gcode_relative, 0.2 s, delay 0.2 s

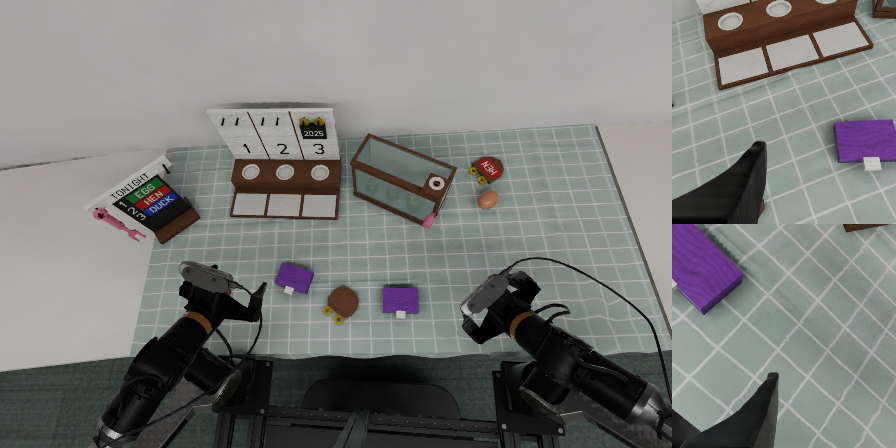R 154 -227 113, 54 16 -83, 64 -72 27, 100. L 172 262 183, 72 -16 -67, -31 -94 -10, 100. Camera 0 0 850, 39 10 -91, 2 -100 -9

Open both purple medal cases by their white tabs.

T1 G91 G1 X-1.3 Y29.5 Z0.0 A-7.7 B-2.0 C8.2 S99.8
T2 G91 G1 X1.9 Y-11.9 Z-14.2 A12.9 B0.4 C-9.6 S99.8
